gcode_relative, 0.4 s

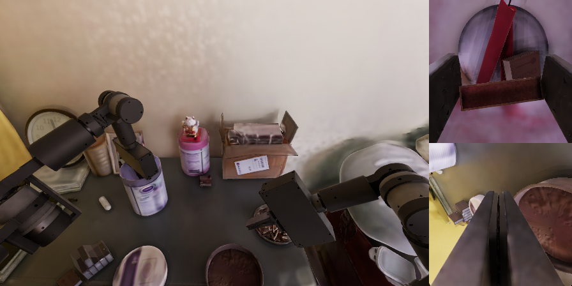R 421 -99 149, 14 73 -67, -40 -58 -71, 0. L 614 239 107, 8 -6 -99, -65 -76 0, 49. Base. Camera 145 0 583, 83 0 -56, 0 -100 0

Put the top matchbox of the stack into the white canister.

T2 G91 G1 X0.2 Y0.6 Z0.2 A0.0 B-0.1 C0.0 S63.8
